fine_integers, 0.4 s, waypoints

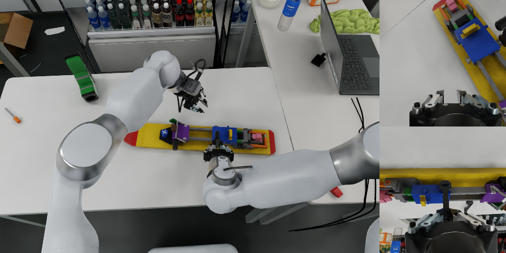R 530 -66 106, 80 -7 -59, 8 100 0, 11. L 678 -33 71, 8 -44 -90, -82 49 -31, 25. Camera 168 37 896, 47 -1 -88, -3 -100 0
53023,-6575,10606,867,22061,-492,1146,67805,-3337,7095,13765,-25896,6525,2495

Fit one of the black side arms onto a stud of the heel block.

53132,-6969,10604,989,22077,-482,0,67809,-3343,7109,13762,-25898,6536,2576
